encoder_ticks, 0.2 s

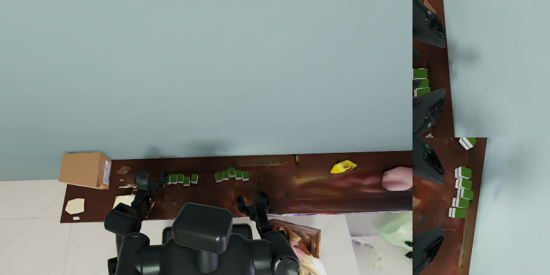R joints 57 -9 -4 -144 -5 27 4, 267 -230 137, 80 12 -59, 15 -99 1, 82. L joints 20 15 19 -160 46 81 19, 374 237 263, 80 -9 -60, -11 -99 0, 79. Camera 72 -7 1395, 38 -1 -93, -5 -100 -1
2698,1946,2005,411,1987,2358,2094,82,2279,2214,2262,230,2571,2967,2262,79

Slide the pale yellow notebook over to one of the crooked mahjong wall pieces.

2698,1946,2005,411,1987,2358,2094,82,2312,2225,2287,238,2605,2942,2282,51
